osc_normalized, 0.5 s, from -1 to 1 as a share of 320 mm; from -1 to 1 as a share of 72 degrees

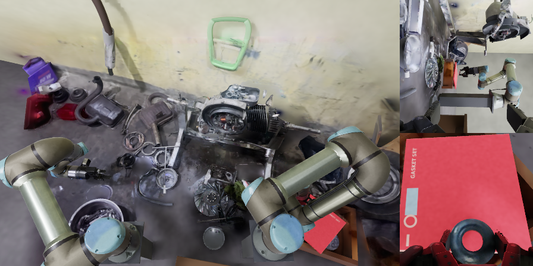R 200 -594 180, -21 -28 -94, -63 77 -8, 64. L 383 519 261, -9 -100 0, 1 0 100, 88. Camera -114 -8 1547, 52 -1 -85, -1 -100 0

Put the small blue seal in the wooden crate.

[-0.243, -0.060, -0.048, 0.056, 0.004, -0.251, 0.46, 0.000, 0.000, 0.000, 0.000, 0.000, 0.000, -1.00]
